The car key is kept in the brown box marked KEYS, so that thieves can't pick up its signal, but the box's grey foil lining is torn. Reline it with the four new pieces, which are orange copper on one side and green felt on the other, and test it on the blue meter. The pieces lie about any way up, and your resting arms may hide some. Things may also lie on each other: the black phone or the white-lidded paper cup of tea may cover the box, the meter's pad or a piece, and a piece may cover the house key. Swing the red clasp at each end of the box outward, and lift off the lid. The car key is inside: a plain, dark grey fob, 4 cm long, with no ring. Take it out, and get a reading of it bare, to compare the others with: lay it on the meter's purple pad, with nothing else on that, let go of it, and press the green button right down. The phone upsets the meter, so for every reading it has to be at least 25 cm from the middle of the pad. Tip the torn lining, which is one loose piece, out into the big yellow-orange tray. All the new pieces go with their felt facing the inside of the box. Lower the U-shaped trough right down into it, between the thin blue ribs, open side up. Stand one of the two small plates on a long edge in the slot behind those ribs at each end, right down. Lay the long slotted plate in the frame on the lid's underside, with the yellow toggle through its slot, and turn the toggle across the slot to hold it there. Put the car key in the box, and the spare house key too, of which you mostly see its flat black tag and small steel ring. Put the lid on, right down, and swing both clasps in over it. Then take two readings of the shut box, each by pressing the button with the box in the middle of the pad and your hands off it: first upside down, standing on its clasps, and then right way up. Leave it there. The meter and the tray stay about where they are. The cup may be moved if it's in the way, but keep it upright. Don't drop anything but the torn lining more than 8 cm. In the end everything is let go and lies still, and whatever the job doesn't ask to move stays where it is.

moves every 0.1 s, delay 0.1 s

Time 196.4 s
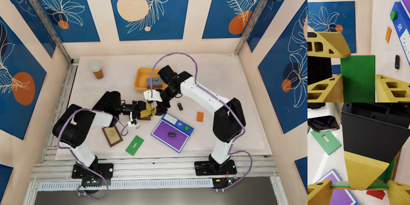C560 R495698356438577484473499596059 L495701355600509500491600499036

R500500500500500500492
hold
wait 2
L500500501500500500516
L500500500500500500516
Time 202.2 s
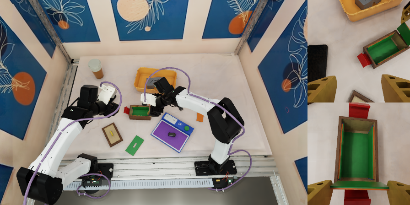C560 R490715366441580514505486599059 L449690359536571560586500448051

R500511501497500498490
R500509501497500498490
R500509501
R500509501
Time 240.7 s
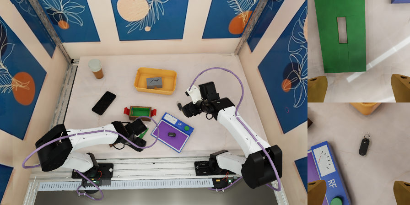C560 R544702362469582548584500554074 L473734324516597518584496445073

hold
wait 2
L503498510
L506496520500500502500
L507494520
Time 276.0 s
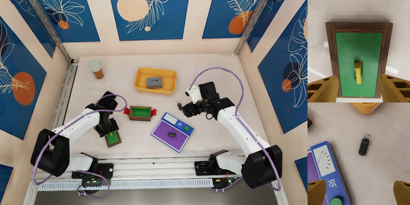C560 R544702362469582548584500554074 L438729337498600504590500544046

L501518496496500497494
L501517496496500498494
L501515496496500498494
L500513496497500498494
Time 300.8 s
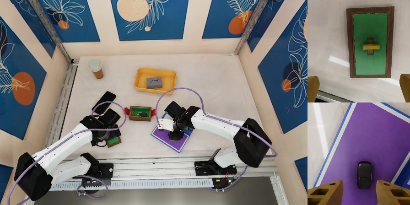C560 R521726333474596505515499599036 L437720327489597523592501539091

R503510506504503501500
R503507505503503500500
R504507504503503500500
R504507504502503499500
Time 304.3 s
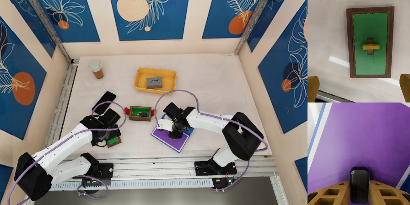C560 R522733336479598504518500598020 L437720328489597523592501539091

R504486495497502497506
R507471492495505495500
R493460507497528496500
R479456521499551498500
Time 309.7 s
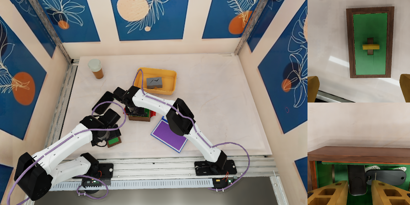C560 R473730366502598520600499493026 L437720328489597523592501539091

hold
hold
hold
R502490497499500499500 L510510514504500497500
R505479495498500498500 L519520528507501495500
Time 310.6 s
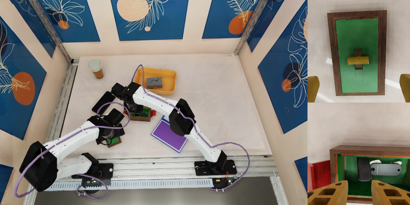C560 R471721366497597522600504493026 L440729332490597523592501539091

R507456519507491531509 L500507503
R508463528508491532509 L499506501
R509476530507492530517 L497506498
R509485525505490528513 L497506497
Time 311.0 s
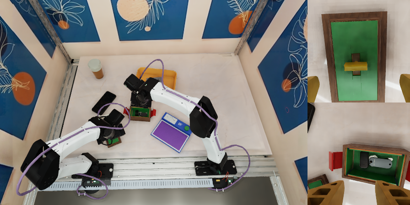C560 R479706369469591526595533499040 L440731333491596525592499539091

R508484522505489528519 L497505497
R507477521506489529513 L498503498
R508470522508489531519 L499502499
R508467522508489531513
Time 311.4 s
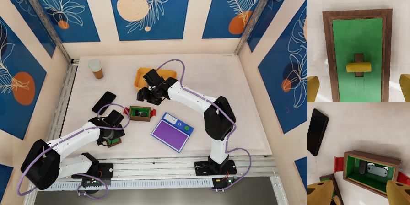C560 R486704373450583525586551502062 L440732333491597524592499539091

R509467521509489531519
R510467520509489531513
R511467518509488531516
R512465518510488531510
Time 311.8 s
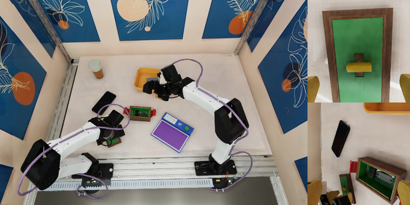C560 R492697379429566525569572506085 L440732333491597524592499539091

R513462518511489532505
R515460517511489532500
R519467518509492528500
R523475519507494524500
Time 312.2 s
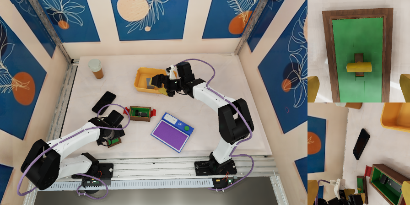C560 R500690386412540524544589512092 L440732332491597524592499539091

R523475517507494525500
R521474516507492527500
R518475514507491527500
R516479514507491525500
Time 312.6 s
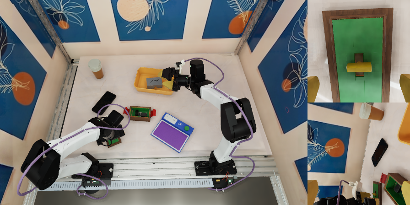C560 R507682391405519525524596516092 L440732332491597524592499539091

R511489508506492517500
R506496503505494510500
R503500500504495505500
R503506502503497502500
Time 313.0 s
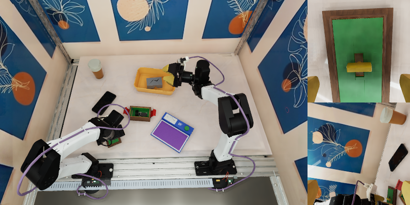C560 R509676393402502521506598521092 L440732332491597524592499539091

R503511503
R504513504
R504513505
R503511504
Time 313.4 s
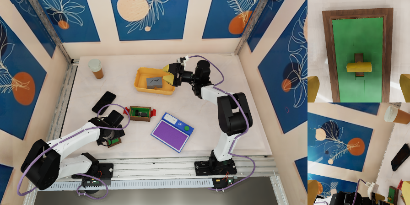C560 R509676393402500518504597523092 L440732332491597524592499539091

R502506502
hold
hold
hold
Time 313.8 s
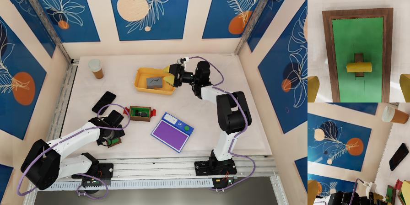C560 R510678394402500518504597522092 L440732332491597524592499539091

hold
L501505504501500500500
L503510509502499499500
L503512508
L502511506
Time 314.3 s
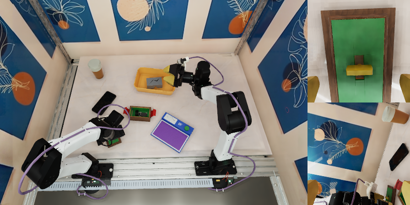C560 R510678394402500518504597522092 L439734333490597523592500539091

L502507503501500500500
L500505501
L501503501
L501502501
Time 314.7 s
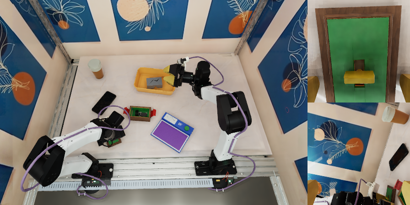C560 R510678394402500518504597523092 L439737333490597523592500540091

L501501502
L501501502
L501501502500501501495
L501501501500501501495
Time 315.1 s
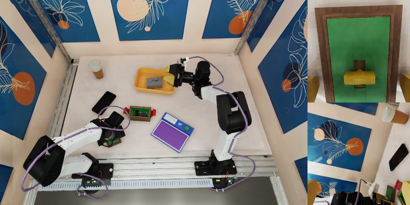C560 R510678394402500518504597523092 L439737333490597523592499540090

L501500501500501501490
L501499502501500500490
L500499502500500500490
L500499501500500500490
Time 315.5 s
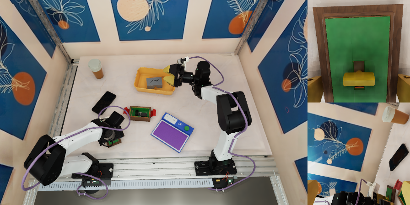C560 R510678394402500518504597523092 L439737333490597523592500540078

L500499500500500501490
L500499500500501501495
L499499501500500500495
L501483503502500499495
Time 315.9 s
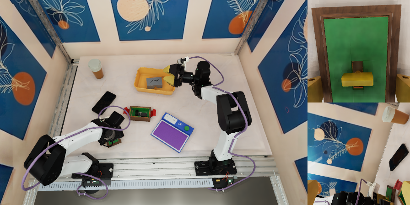C560 R510678394402500518504597523092 L440737333490597523592499540076

L504466505503500497505
L525448516508500481500
L544436526512499466500
L555431537518499456500
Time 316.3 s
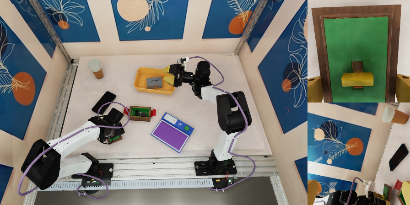C560 R510678394402500518504597523092 L443729337499596529591489540076

L560429545521499452500
L562422553526501450500
L565411560531502448500
L563398561537505447500
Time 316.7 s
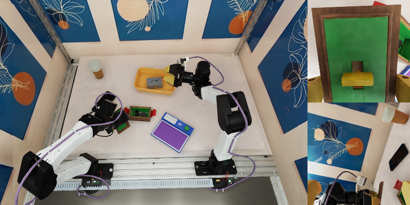C560 R510678394402500518504597523092 L456714348532584544578451538076

L562387559541508446500
L557384552544512447500
L552386544546515449500
L547398532546519454500
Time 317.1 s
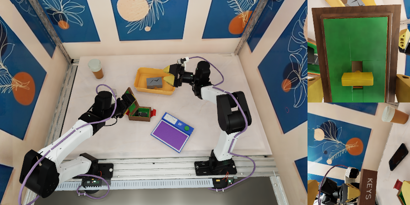C560 R510678394402500518504597523092 L472693365563546563548414515076

L543404524547521457500
L542426527541521463500
L542445531536520468500
L537471534525516477500
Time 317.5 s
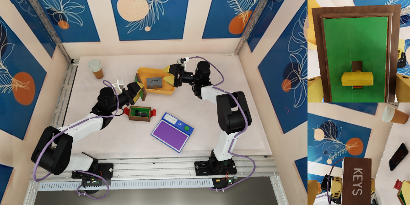C560 R510678394402500518504597523092 L485683377579510561521403489076

L531483534518512484500
L518467516517508487500
L509455503518506489500
L504451496517505490500
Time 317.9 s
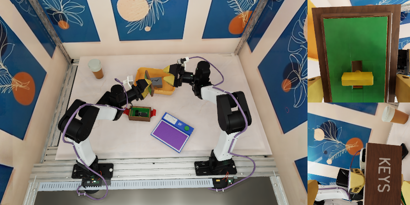C560 R510678394402500518504597523092 L494691388584500555510402485076

L503456495515505491500
L503460496513505492500
L502462496513504493500
L501467496512503494500
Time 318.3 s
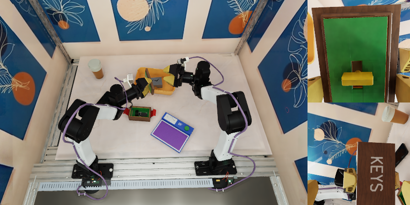C560 R510678394402500518504597523092 L494687388585496553507402481076

L500475496509502495500
L499483497506501497500
L498487499504500498500
L498492500
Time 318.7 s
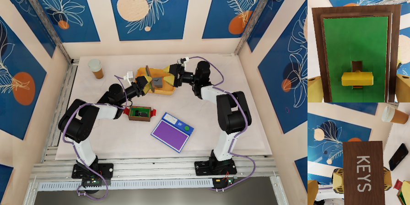C560 R510678394402500518504597523092 L495682387586489550503404474076

L498494500
L499496500
L499497500
L499498500
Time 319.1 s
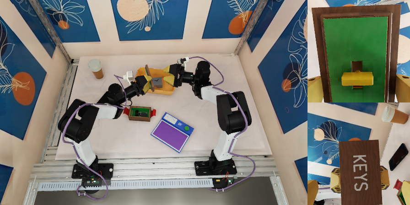C560 R510678394402500518504597523092 L495680387586487550502404472076

hold
hold
L500502501
L500502501
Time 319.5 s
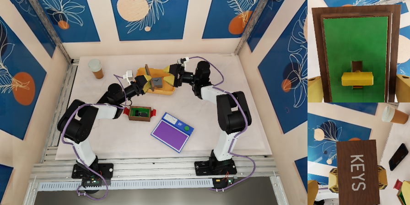C560 R510678394402500518504597523092 L495680387586487550502404471076

L500502501
L500502501
L500502500
L500502500
L500502500
R491500500500498500500 L500502500
R482500500501495501500 L500502500
R483500501501495501500 L500502500
R479498502502494501500 L500502500
R477491501504494501500 L500502500
R477488501506494501500 L500502500
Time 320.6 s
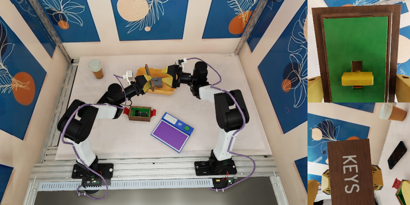C560 R507681395401501516504598521092 L495680387586487550502404471076

R480489500505494501500 L500502500
R483494500504495501500 L500502500
R484496501503495501500 L500502500
R483495500503495501500
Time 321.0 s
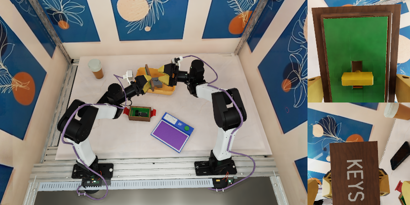C560 R503680395401500513503597523092 L495680387586487550502404472076

R483493499504494501500
R483492499504494501500
R486492499504495501500
R488494498503496501500
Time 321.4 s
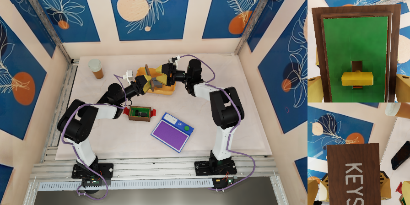C560 R500679396401500510502597524092 L495680387586487550502404472076

R490495497503496501500
R491495498503496501500
R492495498503496501500
R492494498503497501500
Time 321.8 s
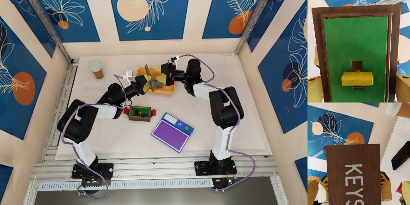C560 R500680396400500510502597524092 L495680387586487550502404472076

R493494497503497501500
R495495498502498500500
R498496499
hold
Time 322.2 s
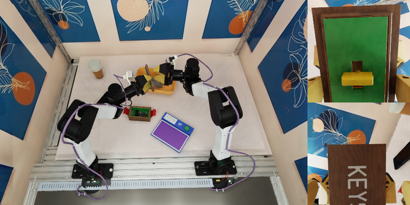C560 R498678395400499507501597526092 L495680387586487550502404472076

hold
hold
hold
hold
